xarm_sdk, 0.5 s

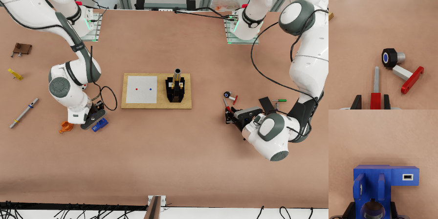R 581 -329 46, 1 0 -100, 67 -74 1, 46. L 530 379 28, -75 -23 -62, -28 96 -3, 31. Camera 840 27 936, -32 0 -95, -1 100 0
right.set_servo_cartesian([581.2, -329.4, 45.7, 179.7, -0.1, 41.9])
right.set_gripper_position(444)
left.set_servo_cartesian([529.9, 379.1, 28.3, -177.7, -51.3, -165.6])
left.set_gripper_position(303)

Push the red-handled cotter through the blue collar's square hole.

right.set_servo_cartesian([580.5, -327.4, 45.8, 179.7, -0.1, 41.9])
right.set_gripper_position(60)
left.set_servo_cartesian([519.3, 379.3, 24.3, -179.7, -50.0, -164.1])
left.set_gripper_position(300)
